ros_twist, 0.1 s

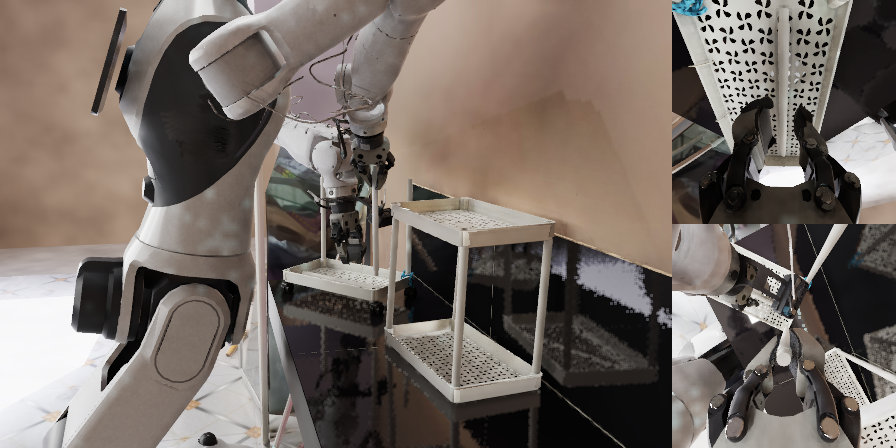R 336 26 298, 31 49 -82, 85 -53 0, 10. L 321 140 103, 9 -12 -99, -83 -56 -1, 22. Camera -169 -1154 448, 33 93 -19, 94 -33 0

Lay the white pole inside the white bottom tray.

right_twist: {linear: {x: -0.005, y: 0.020, z: 0.001}, angular: {x: -0.01, y: 0.04, z: 0.26}}
right_gripper: {position: 0.000}
left_twist: {linear: {x: -0.004, y: -0.071, z: 0.122}, angular: {x: -1.03, y: -0.82, z: 0.13}}
left_gripper: {position: 0.022}
